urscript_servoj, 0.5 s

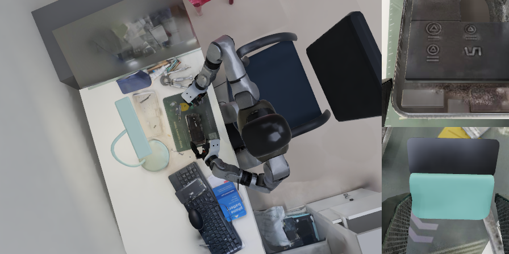R joints 24 -110 33 -33 83 -9 -7, 158 -239 76, 45 20 -87, 35 -94 -3, 44. L joints -16 24 -37 -10 30 0 -49, 203 -54 54, 17 -80 -58, -84 18 -50, 71. Camera 242 -58 1486, -2 -5 -100, -92 40 0
servoj([0.4221, -1.9217, 0.5716, -0.5702, 1.4493, -0.1488, -0.1228]) # right
rq_move(119) # right
servoj([-0.2799, 0.4168, -0.6452, -0.1727, 0.5197, 0.0079, -0.8549]) # left
rq_move(35) # left

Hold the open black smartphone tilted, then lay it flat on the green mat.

servoj([0.4533, -1.4459, 0.6620, -0.7652, 1.2939, -0.2512, -0.6287]) # right
rq_move(161) # right
servoj([-0.2213, 0.5036, -0.6748, -0.2161, 0.8121, -0.2185, -0.4975]) # left
rq_move(83) # left
